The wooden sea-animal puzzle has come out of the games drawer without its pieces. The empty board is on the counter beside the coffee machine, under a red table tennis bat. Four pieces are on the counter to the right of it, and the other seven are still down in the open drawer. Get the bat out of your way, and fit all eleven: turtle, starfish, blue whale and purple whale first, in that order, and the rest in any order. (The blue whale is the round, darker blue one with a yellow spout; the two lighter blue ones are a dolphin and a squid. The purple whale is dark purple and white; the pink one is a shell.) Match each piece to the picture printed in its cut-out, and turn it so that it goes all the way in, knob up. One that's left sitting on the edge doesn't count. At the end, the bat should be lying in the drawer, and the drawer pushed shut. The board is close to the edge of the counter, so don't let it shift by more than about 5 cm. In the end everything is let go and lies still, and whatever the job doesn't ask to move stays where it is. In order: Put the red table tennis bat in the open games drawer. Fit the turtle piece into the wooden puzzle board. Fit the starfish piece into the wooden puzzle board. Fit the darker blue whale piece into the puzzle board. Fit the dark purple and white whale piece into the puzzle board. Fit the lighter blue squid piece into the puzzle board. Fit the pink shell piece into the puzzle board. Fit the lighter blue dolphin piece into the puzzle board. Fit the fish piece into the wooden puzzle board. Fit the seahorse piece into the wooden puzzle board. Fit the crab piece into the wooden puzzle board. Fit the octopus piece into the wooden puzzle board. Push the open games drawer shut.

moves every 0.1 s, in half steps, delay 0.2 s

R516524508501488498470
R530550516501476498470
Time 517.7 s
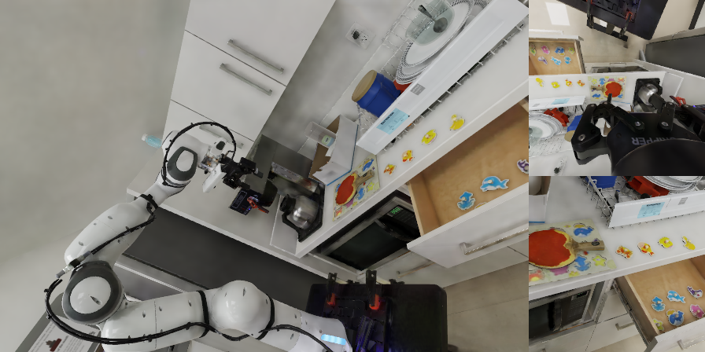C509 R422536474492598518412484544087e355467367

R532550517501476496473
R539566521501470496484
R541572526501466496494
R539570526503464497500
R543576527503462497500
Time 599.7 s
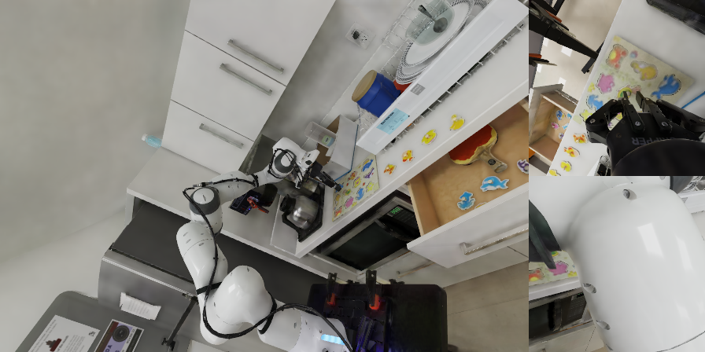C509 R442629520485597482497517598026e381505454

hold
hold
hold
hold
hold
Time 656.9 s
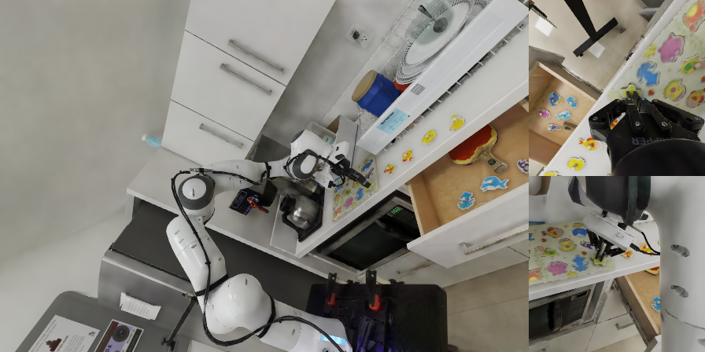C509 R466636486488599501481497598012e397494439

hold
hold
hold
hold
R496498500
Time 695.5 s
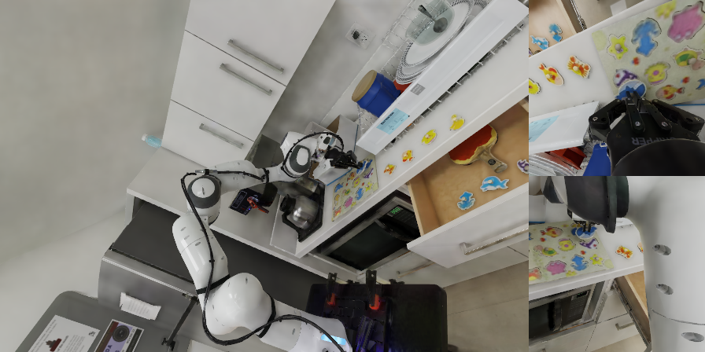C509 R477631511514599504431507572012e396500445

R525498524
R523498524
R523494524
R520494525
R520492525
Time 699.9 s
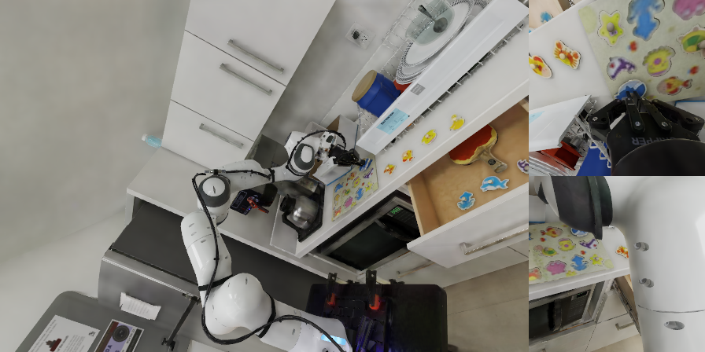C509 R479635516516599502432509572012e398506448

R509510505
R510510506
R510510506
R510510506
R509510505
R507510505
R505508504
R505504504
R503502503
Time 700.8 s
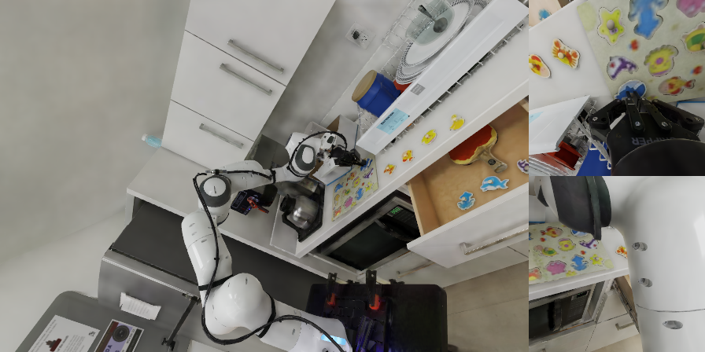C509 R480636517517598503432510572012e398507449

R502500505
R503500503
R503500503
hold
hold
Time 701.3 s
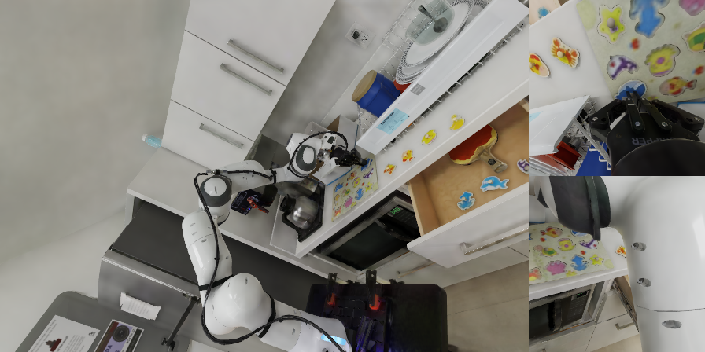C509 R481636517517598503431510572012e398507449

R498498499
R496498499
R494498498
R493498497
R491498496
R489498496
R489498496
R487498495
R489498496
R489498496
R490498494
R490498494
R490498494
R490498494
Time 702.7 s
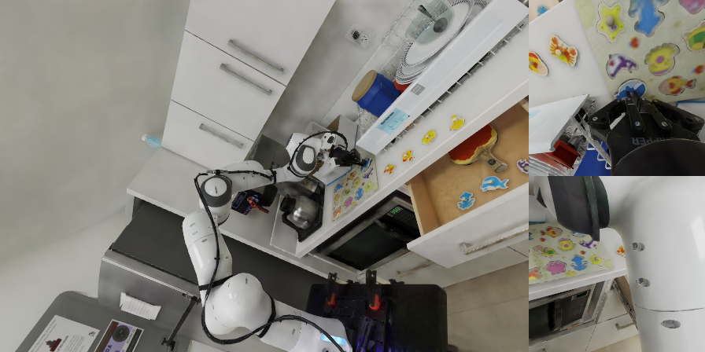C509 R480636518518598504431510571012e398507449

R490498494
R491498495
R491498495
R493498495
R495498496
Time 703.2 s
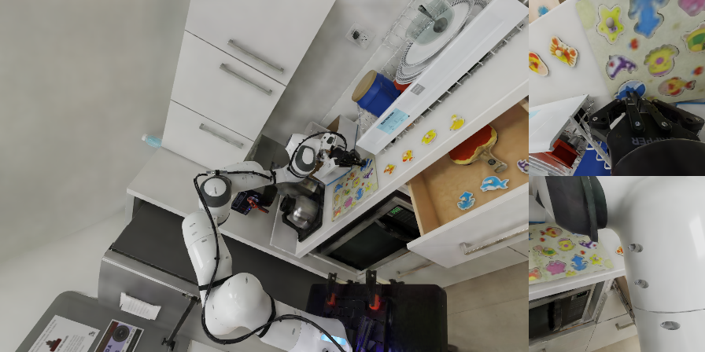C509 R480636517518598503430510571012e397507449

R497498497
hold
hold
R503498503
R502498505
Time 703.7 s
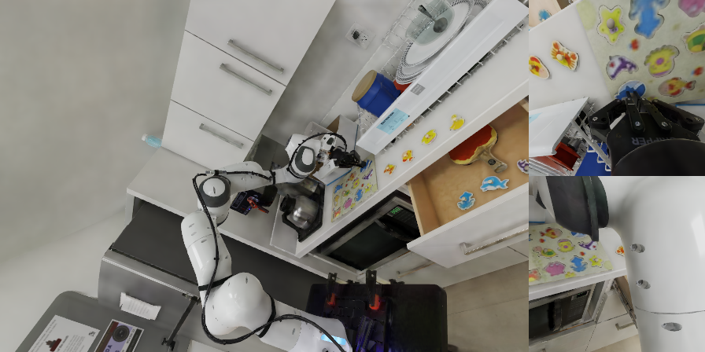C509 R479636516517598503431510572012e397506449

R502498505
R502498505
R502498505
R503498503
R501498503500500500514
R500500500500500500514
R500492500500500500514
R500484500500500500506
R500468500
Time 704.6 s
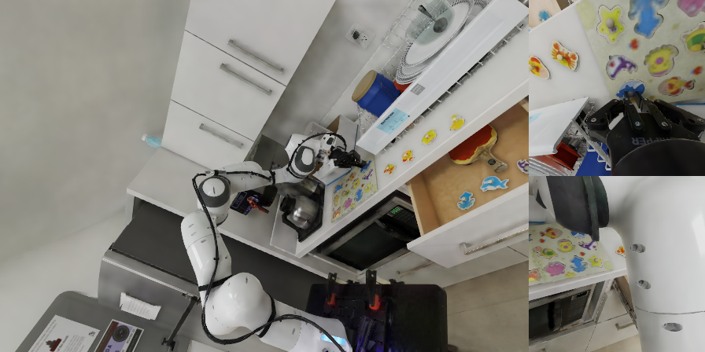C509 R479636516517598503431510572026e397506449

R499456497
R498464495
R496478488
R496490483495500502500
R496500483493500502500
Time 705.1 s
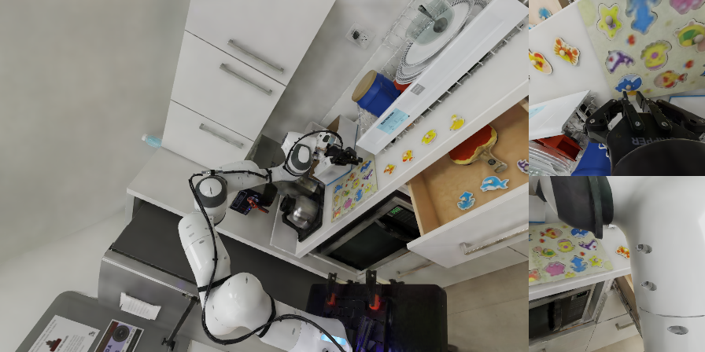C509 R479630519518598506431508572026e396504448

R498502484493500502500
R498502484494500500500
R500500489
R501500492
R500498496
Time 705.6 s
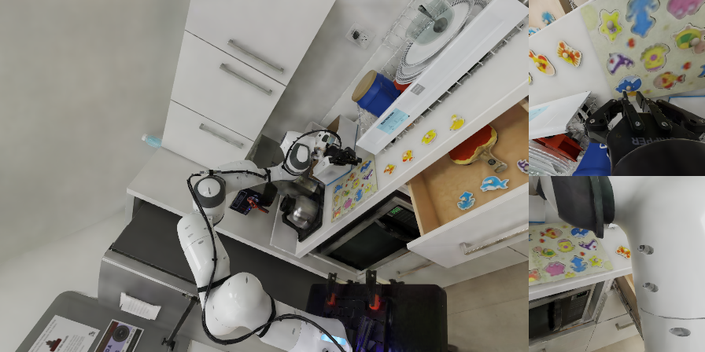C509 R479630517517598504432509572026e396503447

hold
hold
hold
hold
hold
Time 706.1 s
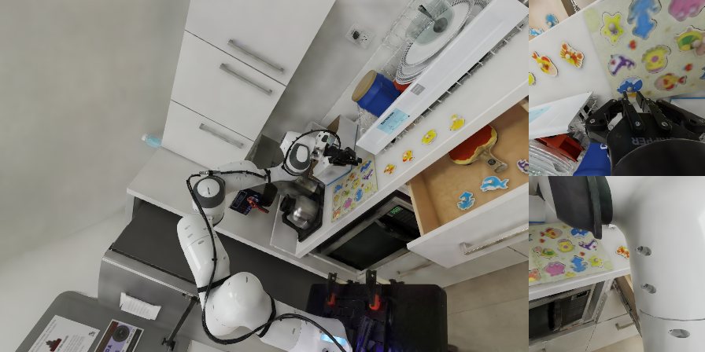C509 R479630516517598503431510572026e396502447

R498490471501502503505
R494480444501506503505
R493478440501506503505
R494480427503508503500
R492486420506508502500
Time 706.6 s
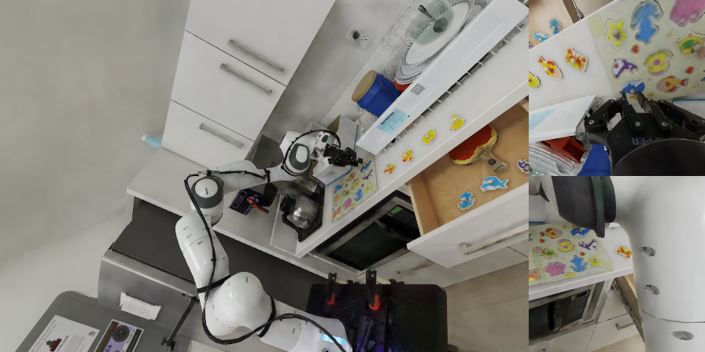C509 R479629511516599501433510574031e395500445

R494494410506508502500
R497498428506506502500
R508498428506506502500
R521496429508506501500
R531496420508506501500
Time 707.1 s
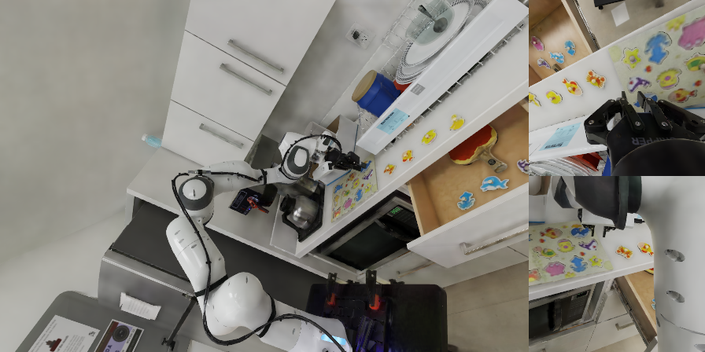C509 R477628496514599499438510578032e395493440

R528496438508504501500
R534496438508506501500
R540496440510506502500
R548496435510506502500
R543498448508504501500
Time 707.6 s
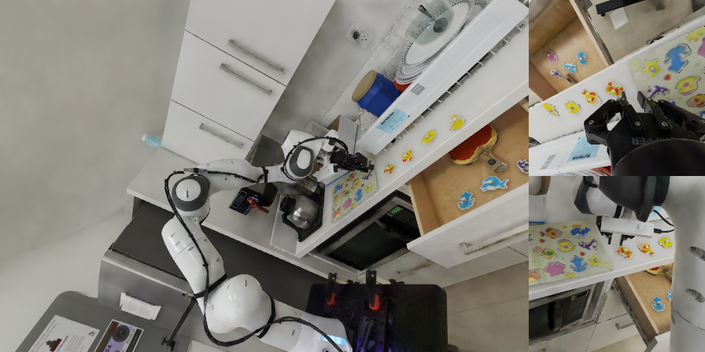C509 R482627482513599499443508582032e398490435

R548498448508504501500
R552498449508506501500
R559498441508508501500
R549498455508506501500
R553498450507506503500
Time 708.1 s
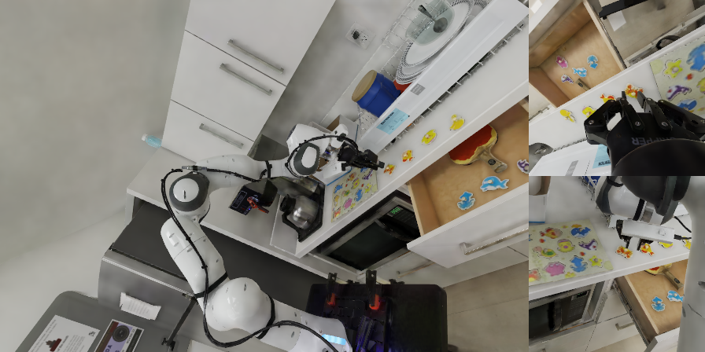C509 R490627469511599499448507585032e402489430

R556498449507506503500
R563498443507506503500
R555498457507504503500
R559498456507504503500
R565500454507506503500
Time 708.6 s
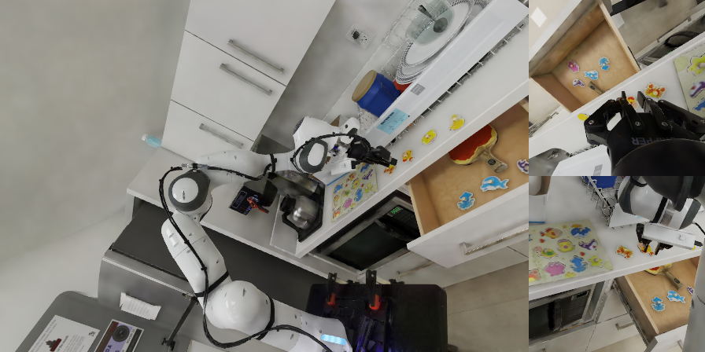C509 R498627456510599499454506588032e406489426

R571502448507508503500
R563504460506504502500
R568508455506506502500
R572512452505506504500
R579514445505508504500
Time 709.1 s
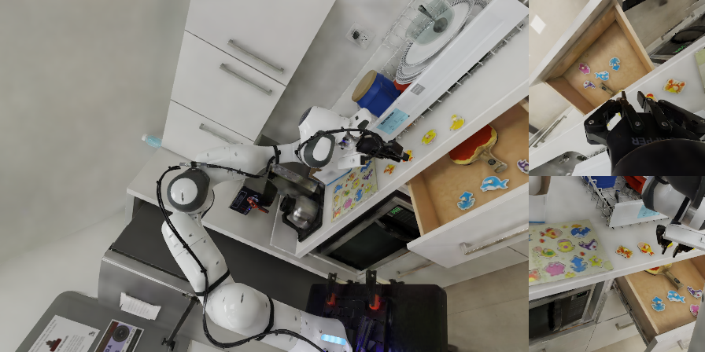C509 R505625445508600499459504591032e411489422

R570516456506506502500
R574518453504506501500
R576522452504504501500
R582524443504504501500
R572524457
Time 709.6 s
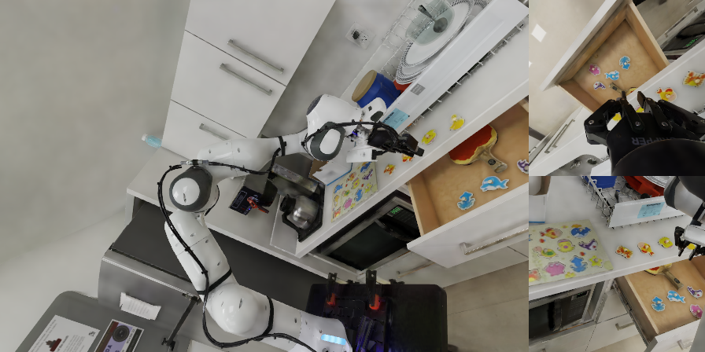C509 R513625433506600499465503594032e416492419

R574534453506504500500
R575542454506506500500
R579550449506506502500
R571546461506504502500
R569560466506504502500
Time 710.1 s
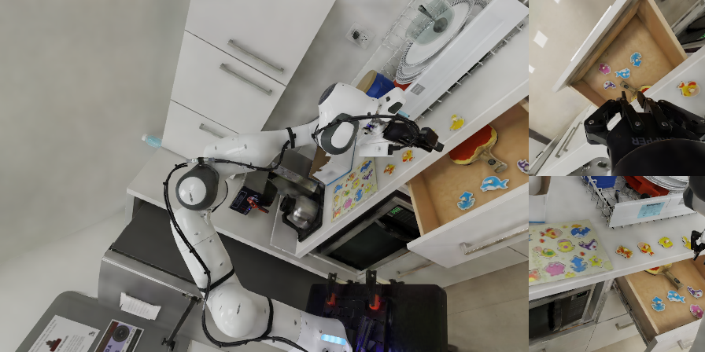C509 R522628422504600499471503596032e422497416

R567574470506506500500
R568586468506506500500
R560576478506504500500
R556586483506504500500
R551594490506506500500
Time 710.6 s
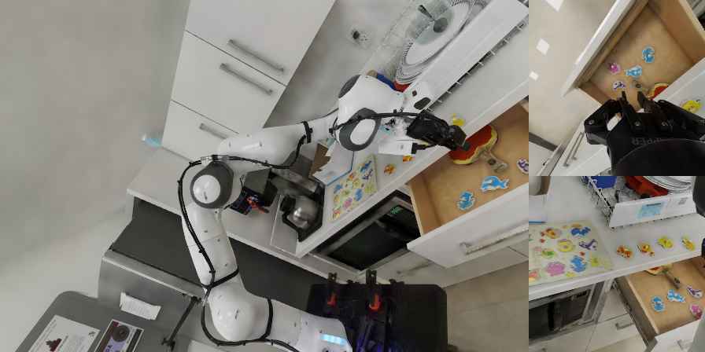C509 R529637412502600497477503597032e429505415

R550606491508508501500
R545590496508506501500
R540598500506508500500
R536596505507508498500
R532596510507510498500e535590481
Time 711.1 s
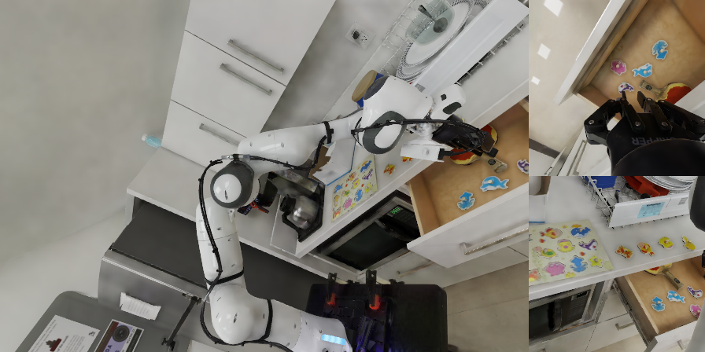C509 R532650408500600497480503598032e435517414

R532592512507510498500
R533572508508508497500
R535562505506506496500
R532554506506504496500
R529552507506504496500
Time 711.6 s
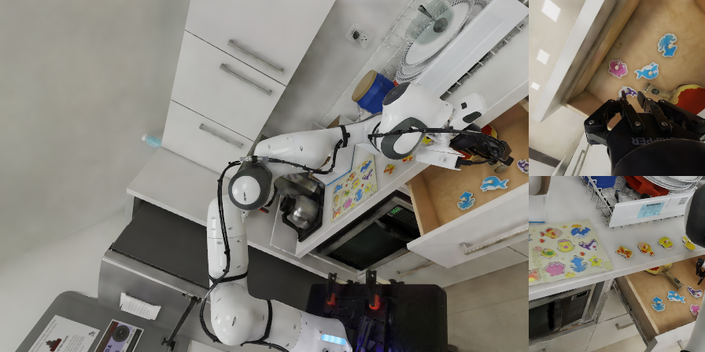C509 R532661408498600498484502599032e439526413

R527550508506504496500
R527548508506504496500
R526546506506504496500
R526546506506504496500
R526546506506504496500
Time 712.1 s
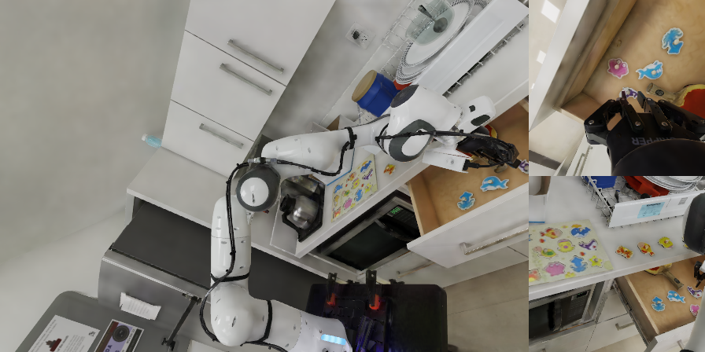C509 R533666408497600498485502599032e440530412

R523540507507504494500
R523534507507502494500
R523528507507502494500
R525524507507502494500
R525524507507502494500
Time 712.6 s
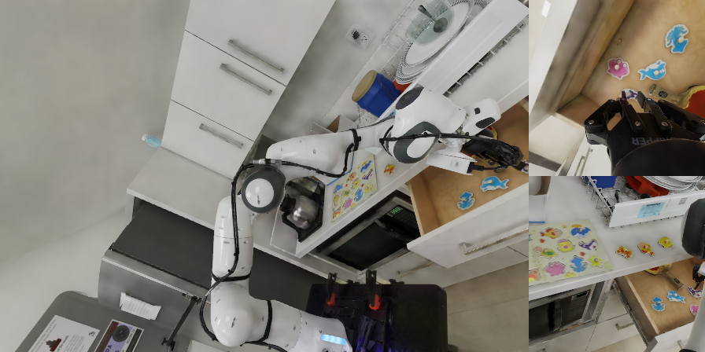C509 R533669408497600497486502599032e441533412

R523524507507502494500
R519524505506502496500
R514518503
R509510504
R507502505
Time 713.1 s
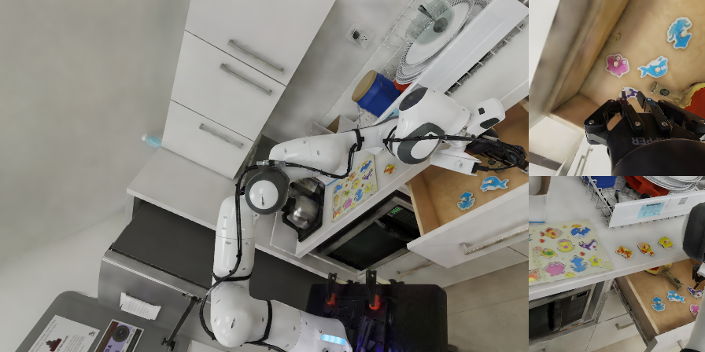C509 R535671409499600499487500599032e441535411

R502496505
R499494502
R496494500
R494496498
R494496498
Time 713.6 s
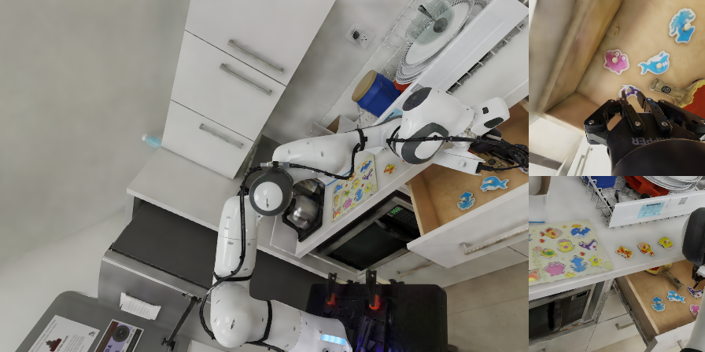C509 R537672409500600500487500599032e442537410

R494496498
R494496498
R494496498
R494496498
R494510498
R496520499
R496524500
R497530501
R500532500
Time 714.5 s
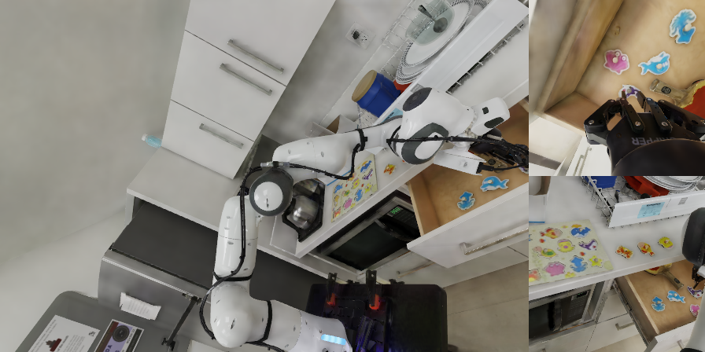C509 R536673409500600500487500599032e442538410

R506532502
R509530504
R513530505
R513530505
R513528505
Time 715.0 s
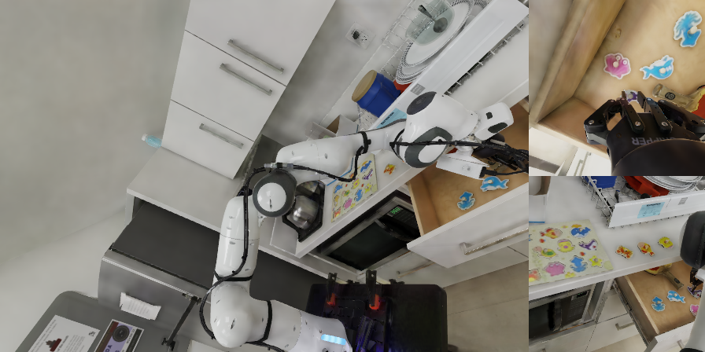C509 R535676409498600500486500599032e442540410

R514522503
R516518504
R516514504
R514512503
R513512505
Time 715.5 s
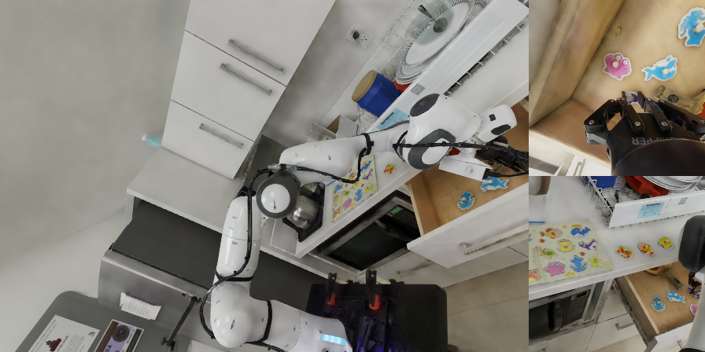C509 R535678409498600500486500599032e442542410

R511512504
R511510504
R508508501
R506504500
R502504501
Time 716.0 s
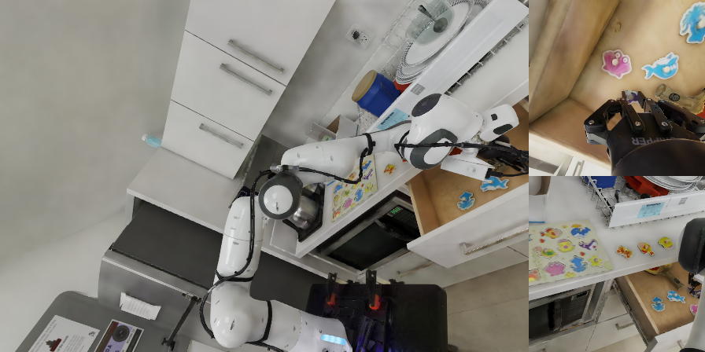C509 R536679409499600500486500599032e442543410

hold
R497504501
R497504501
R496504500
R496504500
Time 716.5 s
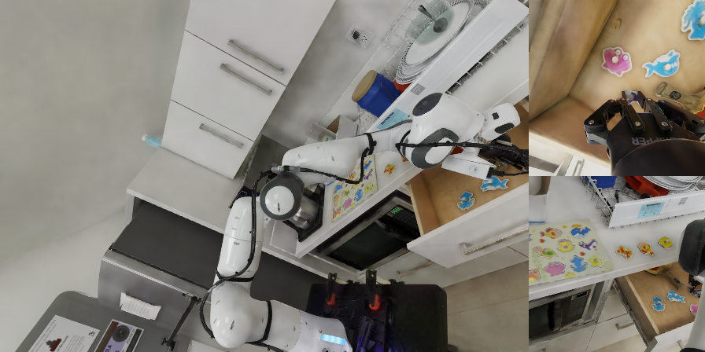C509 R537679409499600501486499599032e443544409

R496504500
R496504500
R496504499
R496502499
R496502499498500499468
R496502499498500499468
R496502500500500500470
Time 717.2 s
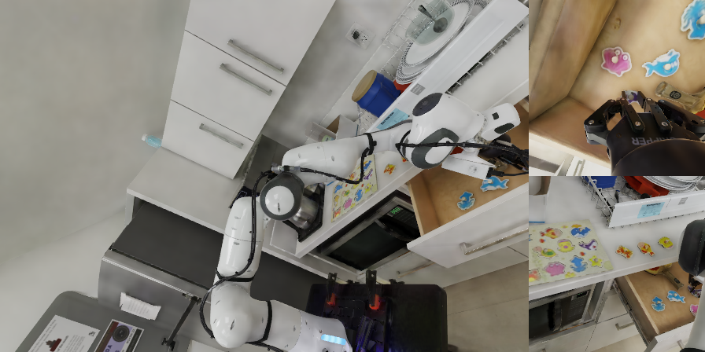C509 R537679409500600501487499599030e443544409

R493504502499500502481
R492504499499500502488
R492504499499500502488
R492504499499500502488
R492504499
R492504499
R492504499
R492504499
R492504499
R492504499
R492504499
R492504499
R492466499
R492428499499498502490
R492382499501490503490
R490338498503482503490
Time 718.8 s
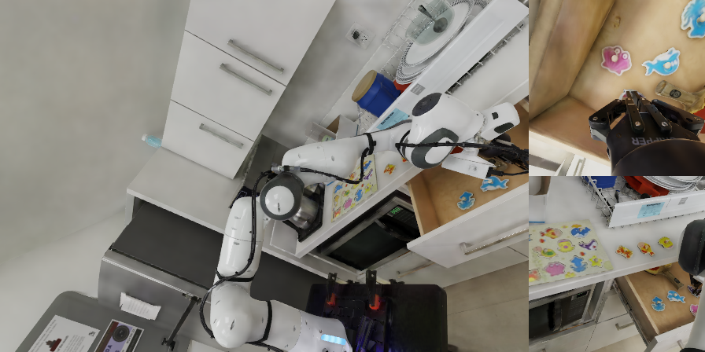C509 R537679410500600501487499599012e442542409

R487354495501482503490
R474342496502480505490
R460338500502478507490
R444332517502474507490
R446362513502480507490
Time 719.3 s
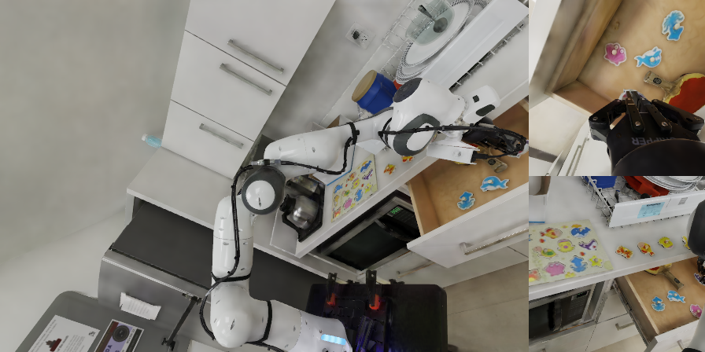C509 R540660412502600503481497598012e440529410

R437360525502478507490
R420372540502476507490
R406372561502472507490
R401390569502474505490
R400408571502476505490
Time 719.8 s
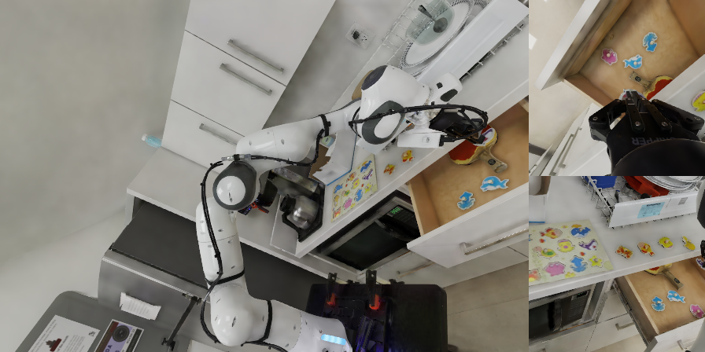C509 R535640420501600506470495595012e434513412

R401426563502478505490
R422444537500482504490
R427456534501482503490
R429462539502482501490
R426464553503480499490
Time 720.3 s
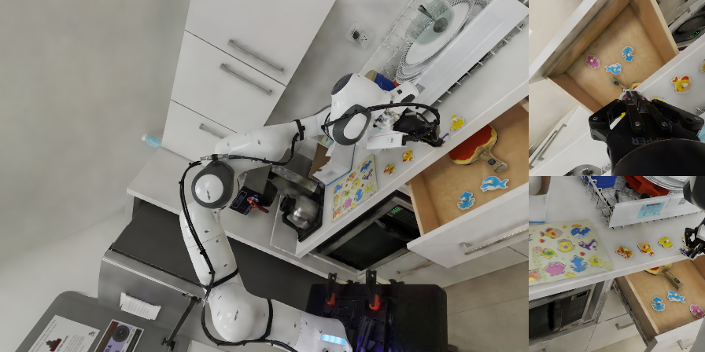C509 R523632435498600507462493592012e426502416

R439464541503482499490
R438464545503482499490
R435464546503480499490
R431466553503480499490
R443466538503482499490
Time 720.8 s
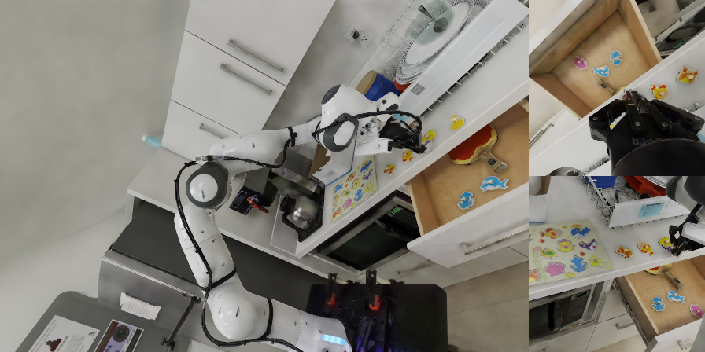C509 R514631446498600509455491589012e422498419

R439466541503482497490
R438466545503482497490
R431466553503480497490
R442466540503482499490
R441466542503482499490
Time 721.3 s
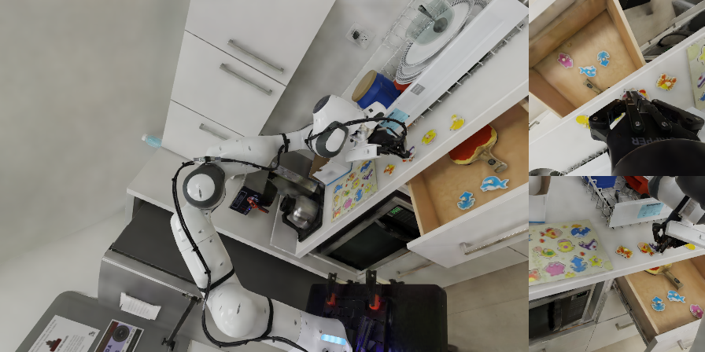C509 R505631458497599511448489585012e418496421

R441466544503482497490
R435468552503480497490
R445468539501484496490
R444468541501482496490
R442468544501482496490
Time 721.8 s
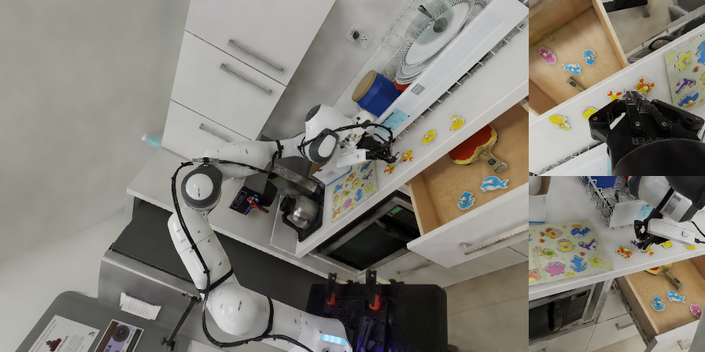C509 R496631470497599513442488580012e415494424

R437468553503482497490
R447468538501486496490
R446468539501486496490
R446468541501486496490
R440468552503484497490
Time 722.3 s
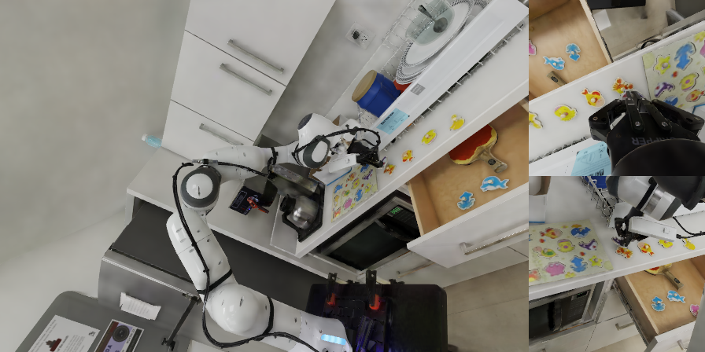C509 R487631482497599514435487575012e411493427

R450468536501486498490
R449472538501486498490
R452474537501488496490
R453476538501488496490
R457478535501490496490
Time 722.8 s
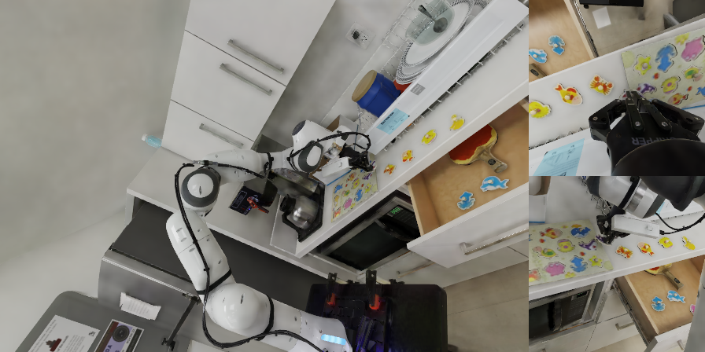C509 R479631493496599516430486570012e408493429

R467478519499492497490
R478488507499494497490
R485496499499494497490
R491502495499494497490
R493506495499494497490
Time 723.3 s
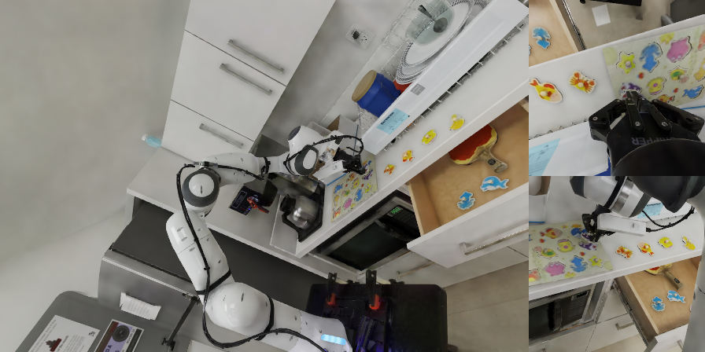C509 R473631500495598517427485567012e407493431

R495506496499494497490
R495504496500494496490
R496502499500494496490
R499500497501494496490
R500494496501494498490
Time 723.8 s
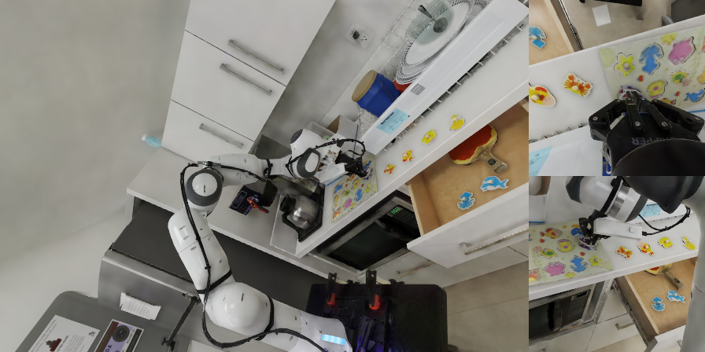C509 R471635500496598517426485566012e407495433

R502490494
R502486494
R504482495
R504482495
R505482493
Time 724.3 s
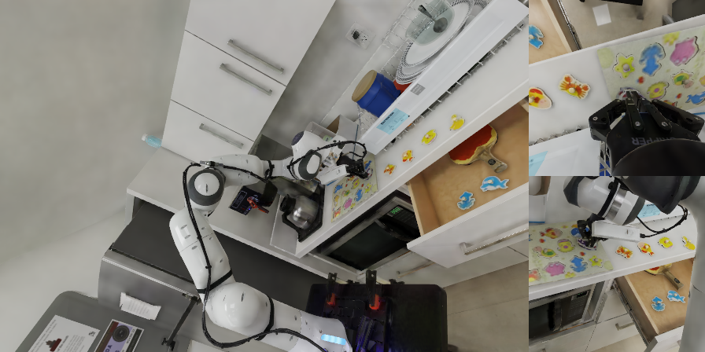C509 R471636501496598517426486566012e408495433

R505482493
R502484494
R502484494
R498490495
R494494493
R492500493
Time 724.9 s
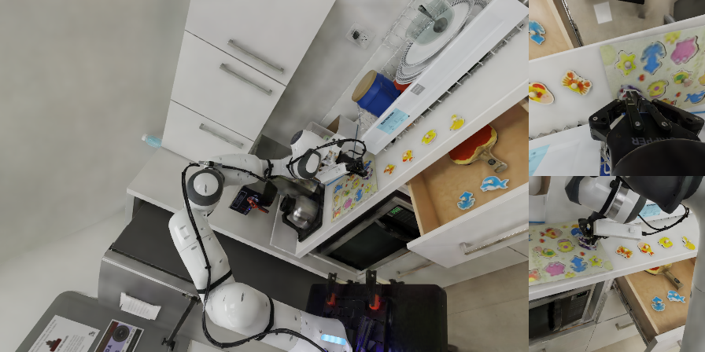C509 R472634501497598518425486564012e408495433

R492502493
R494502493
R495500496
hold
hold
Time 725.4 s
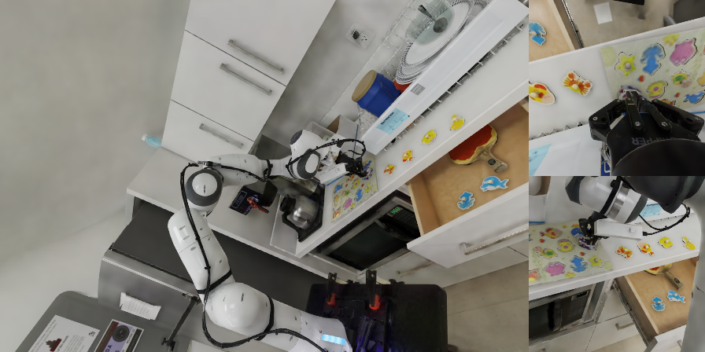C509 R471634500496598517425486564012e407494432

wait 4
R501506498
R499510497498496499490
R499512497
R500514500
R501514503
